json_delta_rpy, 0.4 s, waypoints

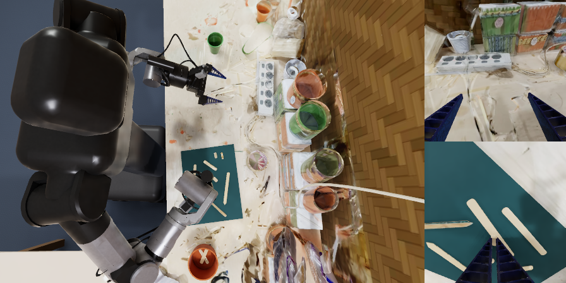R 275 -167 17, 0 0 -100, -75 66 0, 9. L 334 228 84, 95 -12 -30, -12 -99 3, 103. Camera 309 -190 1102, -1 19 -98, 100 4 0

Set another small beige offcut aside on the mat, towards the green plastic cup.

{"right": {"position": {"x": -0.6, "y": -1.7, "z": 24.7}, "rotation": {"roll": 0.1, "pitch": 0.0, "yaw": 0.0}, "grip": 0.00}}
